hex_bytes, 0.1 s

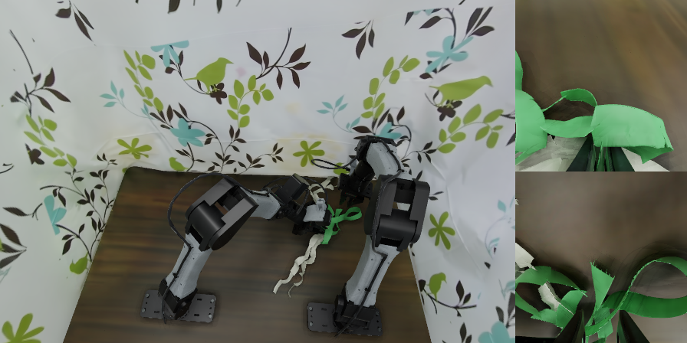R 299 835 430, -15 97 -16, 95 10 -30, 22. L 223 864 344, 81 51 -28, -31 -2 -95, 10. Camera 898, 1 84 55, 100 -2 0

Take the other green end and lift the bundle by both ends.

7FA7F68507E77FD83FC308047FF7FF800800800FFF
